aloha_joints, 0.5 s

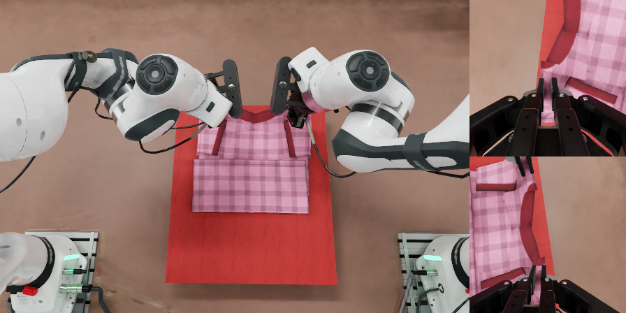R joints 63 1 -15 -142 -14 165 -22, 376 -100 191, 30 25 -92, 95 -16 26, 11. L joints -77 5 27 -139 8 165 27, 380 73 189, 30 -27 -92, -95 -12 -28, 11. Camera -48 24 1033, 32 2 -95, 0 -100 -2
[-1.342, 0.089, 0.479, -2.423, 0.136, 2.886, 0.463, 0.13, 1.104, 0.016, -0.257, -2.479, -0.242, 2.882, -0.381, 0.13]

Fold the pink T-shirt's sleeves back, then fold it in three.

[-1.345, -0.097, 0.477, -2.540, 0.690, 2.878, -0.017, 0.00, 1.070, -0.133, -0.208, -2.584, -0.711, 2.909, 0.049, 0.00]
